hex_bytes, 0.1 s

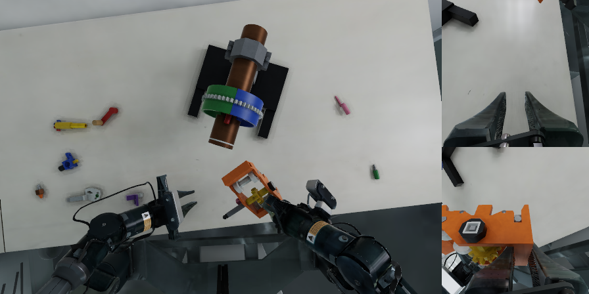R 114 546 -132, -47 87 18, 64 47 -61, 18. L -91 620 -127, 68 72 17, 24 1 -97, 28. Camera 696, -1 100 2, 100 1 0

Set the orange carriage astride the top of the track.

8008117FD80B8177C3FFF88A7F77D982985E79B8A9
